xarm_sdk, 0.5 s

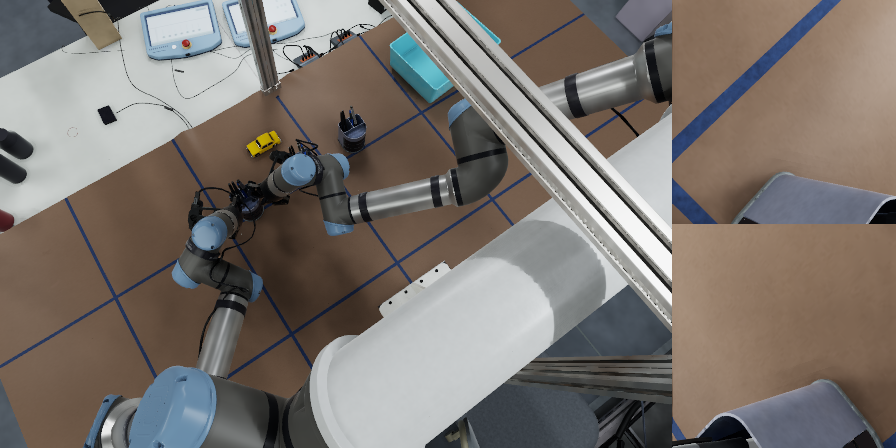R 593 256 101, 32 38 -87, -62 -60 -50, 27. L 591 325 103, 39 -31 -87, 60 -62 50, 27. Camera 61 329 1361, 25 -17 -95, -56 -83 0
right.set_servo_cartesian([592.8, 256.1, 101.3, -150.2, 2.5, -44.6])
right.set_gripper_position(257)
left.set_servo_cartesian([591.2, 324.8, 103.2, 150.1, -3.2, 46.0])
left.set_gripper_position(258)

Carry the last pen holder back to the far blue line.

right.set_servo_cartesian([551.8, 224.0, 175.2, -150.2, 2.6, -44.6])
right.set_gripper_position(254)
left.set_servo_cartesian([548.2, 354.6, 176.1, 149.9, -3.2, 46.3])
left.set_gripper_position(253)
